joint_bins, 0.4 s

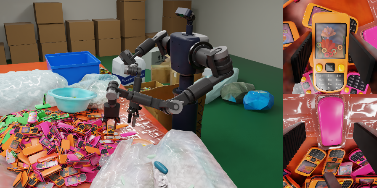R joints -26 111 22 -58 43 90 -115, 445 119 76, 21 12 -97, -9 99 11, 60. L joints 24 86 113 47 -46 -104 -96, 579 123 75, -1 -36 -93, -96 25 -8, 44. Camera 946 1676 875, -32 -88 -34, -94 34 0

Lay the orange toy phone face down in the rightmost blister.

123 101 179 152 180 153 151 206 128 128 128 128 128 128 128 119
